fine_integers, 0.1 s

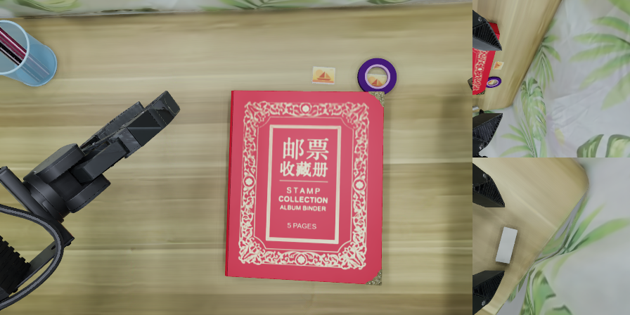R 431 -427 46, 26 -32 -91, -79 -62 -1, 81. L 398 106 261, 66 -60 -45, -2 -61 79, 80. Camera 308 -8 720, 6 4 -100, 0 -100 -4
43149,-42733,4566,26158,-12716,5675,8116,39830,10638,26144,21044,3710,8127,7998

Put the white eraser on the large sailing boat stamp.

42751,-43203,4491,25821,-13235,5606,8060,39830,10625,26146,21049,3718,8136,7976
